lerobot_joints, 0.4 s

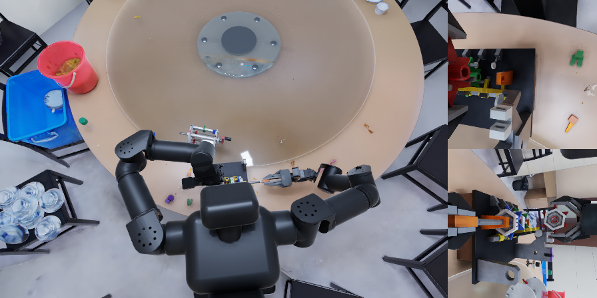R joints -60 -70 129 -86 -44 -59 32, 219 -210 113, -1 96 -26, 100 1 0, 14. L joints -87 27 -95 -126 -50 -72 -50, 208 24 194, 0 -18 -98, 100 6 -1, 83. Camera 10 4 1258, 33 -1 -94, -9 -100 -2
{"right_j1.pos": -60.0, "right_j2.pos": -69.8, "right_j3.pos": 128.6, "right_j4.pos": -85.8, "right_j5.pos": -44.5, "right_j6.pos": -59.4, "right_j7.pos": 32.5, "right_grip.pos": 13, "left_j1.pos": -86.6, "left_j2.pos": 26.7, "left_j3.pos": -95.1, "left_j4.pos": -126.4, "left_j5.pos": -50.1, "left_j6.pos": -72.2, "left_j7.pos": -50.5, "left_grip.pos": 78}

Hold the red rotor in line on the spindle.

{"right_j1.pos": -60.0, "right_j2.pos": -69.8, "right_j3.pos": 128.6, "right_j4.pos": -85.8, "right_j5.pos": -44.5, "right_j6.pos": -59.4, "right_j7.pos": 32.5, "right_grip.pos": 0, "left_j1.pos": -88.6, "left_j2.pos": 24.3, "left_j3.pos": -99.6, "left_j4.pos": -126.9, "left_j5.pos": -51.9, "left_j6.pos": -69.8, "left_j7.pos": -50.4, "left_grip.pos": 40}
